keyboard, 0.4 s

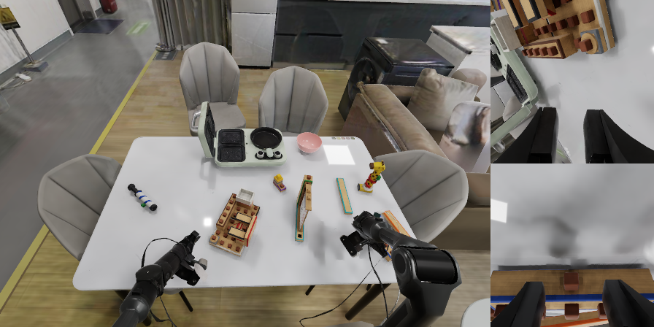R 489 831 409, 50 85 18, -33 -1 94, 41. L -151 743 352, 28 59 76, -53 75 -39, 17. Camera 875, 2 73 69, 100 -2 0

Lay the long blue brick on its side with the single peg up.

R> d8 f12 w3
